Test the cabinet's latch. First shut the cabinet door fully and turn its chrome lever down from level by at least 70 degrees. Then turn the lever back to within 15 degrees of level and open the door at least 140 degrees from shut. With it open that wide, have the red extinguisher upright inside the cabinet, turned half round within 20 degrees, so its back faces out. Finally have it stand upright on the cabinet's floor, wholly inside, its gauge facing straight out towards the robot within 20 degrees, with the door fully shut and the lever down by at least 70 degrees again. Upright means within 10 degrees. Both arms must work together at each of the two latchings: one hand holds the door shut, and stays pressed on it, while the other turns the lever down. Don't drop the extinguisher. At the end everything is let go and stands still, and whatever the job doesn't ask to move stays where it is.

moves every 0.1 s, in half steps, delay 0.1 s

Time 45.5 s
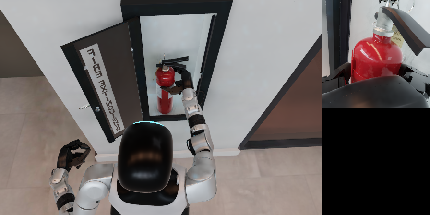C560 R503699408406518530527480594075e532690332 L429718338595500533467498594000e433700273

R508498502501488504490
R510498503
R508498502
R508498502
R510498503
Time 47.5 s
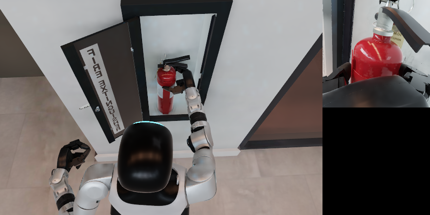C560 R504699408406516529526480595075e531688333 L429718338595500533467498594000e433700273

R494498498498562499490
R492498498498574499490
R491498495500582500490
R490498497499584498490
R493498496499576496490
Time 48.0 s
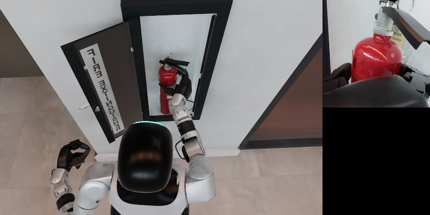C560 R505699409440515579577482562075e524695329 L429718338595500533467498594000e433700273

R497500497500570494490
R499498498502552494490
R499500498502538494490
R494498498503518495490
R492498498503506495490
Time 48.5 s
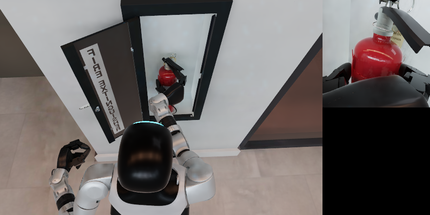C560 R506700409474517595594482529075e512689332 L429718338595500533467498594000e433700273

R486498498502498494523
R482498497502496494523
R480498497502496494516
R471496499501492496511
R471496499501492496508
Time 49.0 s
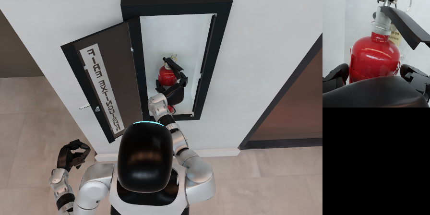C560 R507700409479517596595481524085e511688332 L429718338595500533467498594000e433700273

R471498499501490498506
R471498499501490498505
R471496499501490498505
R471498499501490498505
R471498499501490496500
